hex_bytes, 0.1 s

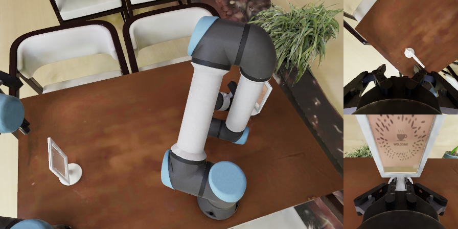R 341 943 650, 82 51 25, 30 0 -95, 23. L -473 673 388, 1 100 -2, 90 -2 -43, 85. Camera 976, 0 84 54, 100 0 0

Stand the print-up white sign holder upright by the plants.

800800800800800800F25800800800800800800000
